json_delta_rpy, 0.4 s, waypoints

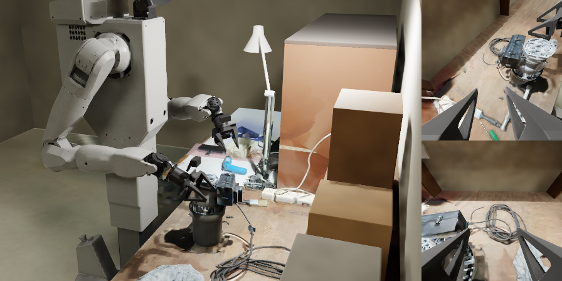R 439 -253 264, 92 -1 -39, -1 -100 1, 89. L 423 71 321, 56 -57 -60, -79 -58 -18, 52. Camera 950 -1664 1012, -31 89 -34, 94 33 0

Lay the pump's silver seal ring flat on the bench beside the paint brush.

{"left": {"position": {"x": -0.4, "y": -63.9, "z": 19.0}, "rotation": {"roll": 6.9, "pitch": 3.7, "yaw": -20.5}, "grip": 0.44}}
